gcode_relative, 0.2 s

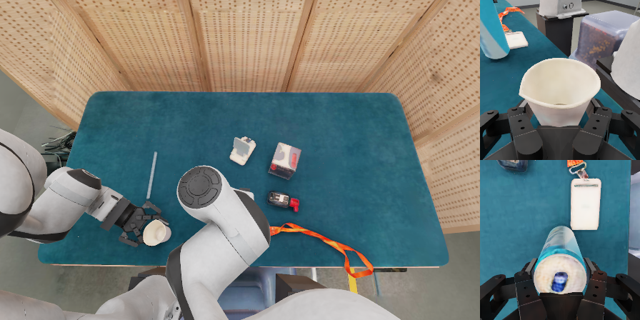R 267 56 129, 0 -2 -100, -100 0 0, 54. L 198 267 42, -36 -78 -51, -91 41 2, 63. Camera 196 -7 761, 36 4 -93, 9 -100 -1

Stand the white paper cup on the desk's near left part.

T1 G91 G1 X0.7 Y0.1 Z0.6 A0.0 B0.0 C0.0 S13.5
T2 G91 G1 X0.4 Y-0.1 Z-0.2 A0.0 B0.0 C0.0 S63.8
